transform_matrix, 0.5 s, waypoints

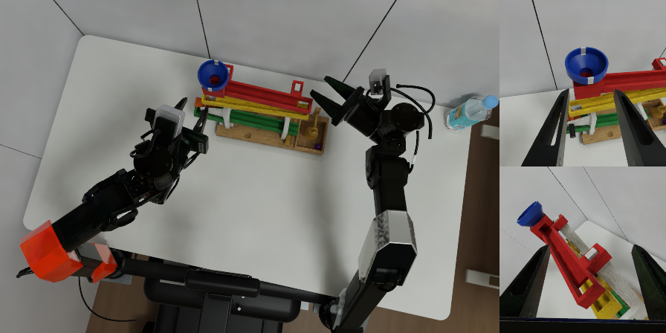R 492 -125 297, 44 90 -2, 73 -37 -57, 71. L 370 114 370, 96 -15 -25, -15 -99 0, 41. Camera 163 -35 1047, 17 3 -98, 21 -98 1
right matrix: 0.522 0.731 0.440 0.492 -0.235 -0.373 0.898 -0.125 0.820 -0.571 -0.023 0.297; gripper: 0.071
left matrix: 0.246 -0.150 0.957 0.370 -0.037 -0.989 -0.146 0.114 0.968 0.000 -0.249 0.370; gripper: 0.041

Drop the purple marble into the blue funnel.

done
